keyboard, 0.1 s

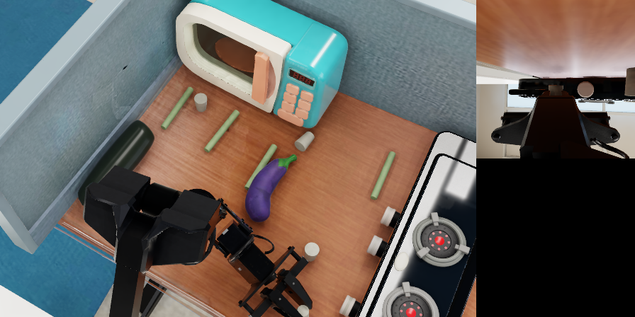R 73 819 245, 69 37 -62, 66 1 75, 14. Camera 857, 0 87 49, 100 0 0

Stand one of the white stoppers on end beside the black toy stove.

> d1 f2 x5
